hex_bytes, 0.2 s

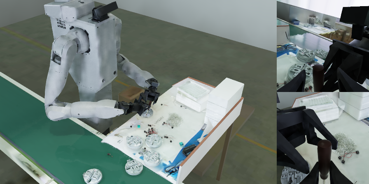R 66 1181 1556, 78 33 54, 52 15 -84, 15. L 76 1154 1567, -16 -1 -99, -96 -23 16, 47. Camera 1348, 0 56 83, 100 0 0

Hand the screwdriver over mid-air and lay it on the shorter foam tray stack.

7FF7FB7FF809801804FFF7FE80180C7F77FE80AF33
